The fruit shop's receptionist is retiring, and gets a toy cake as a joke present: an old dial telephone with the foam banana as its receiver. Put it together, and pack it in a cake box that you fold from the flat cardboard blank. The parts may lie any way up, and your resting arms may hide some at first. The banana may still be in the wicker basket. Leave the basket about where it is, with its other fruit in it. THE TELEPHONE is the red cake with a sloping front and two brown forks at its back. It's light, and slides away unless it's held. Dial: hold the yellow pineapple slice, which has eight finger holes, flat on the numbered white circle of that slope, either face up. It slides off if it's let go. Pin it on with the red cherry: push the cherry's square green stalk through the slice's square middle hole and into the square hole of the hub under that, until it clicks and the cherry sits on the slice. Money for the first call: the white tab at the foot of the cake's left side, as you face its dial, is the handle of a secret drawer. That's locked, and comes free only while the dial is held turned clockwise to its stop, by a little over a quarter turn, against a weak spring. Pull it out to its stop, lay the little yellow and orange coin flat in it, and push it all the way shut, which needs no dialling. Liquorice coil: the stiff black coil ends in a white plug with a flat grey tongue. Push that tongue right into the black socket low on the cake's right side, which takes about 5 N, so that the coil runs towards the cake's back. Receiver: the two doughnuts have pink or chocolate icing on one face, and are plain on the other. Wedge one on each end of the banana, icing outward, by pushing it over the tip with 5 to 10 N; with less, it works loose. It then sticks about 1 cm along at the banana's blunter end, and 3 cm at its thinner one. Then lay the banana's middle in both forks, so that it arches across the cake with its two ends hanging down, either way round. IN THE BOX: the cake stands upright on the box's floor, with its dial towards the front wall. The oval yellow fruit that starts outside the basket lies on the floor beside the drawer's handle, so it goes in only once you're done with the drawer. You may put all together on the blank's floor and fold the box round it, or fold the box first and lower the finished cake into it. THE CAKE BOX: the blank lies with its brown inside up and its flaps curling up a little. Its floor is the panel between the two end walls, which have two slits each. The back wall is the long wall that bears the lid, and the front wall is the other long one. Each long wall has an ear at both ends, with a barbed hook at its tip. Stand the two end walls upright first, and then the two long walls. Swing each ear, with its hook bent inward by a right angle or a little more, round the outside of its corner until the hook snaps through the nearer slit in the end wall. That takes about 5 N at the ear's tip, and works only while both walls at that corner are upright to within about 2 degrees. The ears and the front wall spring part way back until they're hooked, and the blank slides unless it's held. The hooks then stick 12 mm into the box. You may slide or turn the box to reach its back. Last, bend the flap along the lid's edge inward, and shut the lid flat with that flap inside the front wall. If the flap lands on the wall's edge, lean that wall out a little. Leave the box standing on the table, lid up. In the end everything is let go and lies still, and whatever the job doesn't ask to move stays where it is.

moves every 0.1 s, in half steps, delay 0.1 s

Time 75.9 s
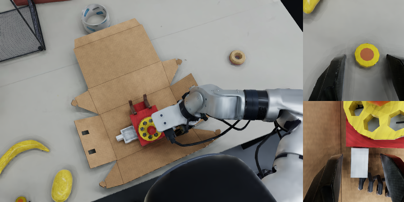C569 R511668294465593486463500593037e570611288 L419672249492568573599500511041e441602210

R503504497 L501498509
R503504497 L501498509
R503504497 L501498509
R503504499 L502498507
R501502498 L500500504
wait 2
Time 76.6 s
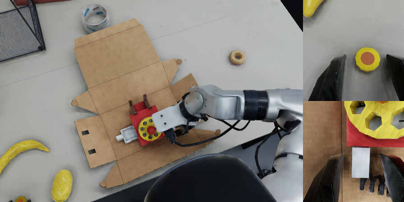C569 R511668294465593486463500593037e570611288 L419671250492567574599500511041e441603211

hold
hold
R501500498499500502462 L502500501500502500460
R501500498499500502462 L500500500500502500460
R498498499499500502477 L500500500500500500474
R500498500500500500485 L500500500500500500476
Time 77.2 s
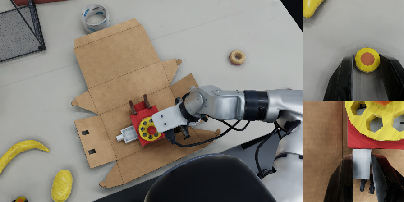C569 R511668294465593486463500593016e570611288 L419671250492567574599500510025e441603211

R502500501500500500485 L502500501500500500476
R501500503500500500485 L502500501501500498476
R500500500
R500500500
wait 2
L501478498
L501456498
L542442514505516493490
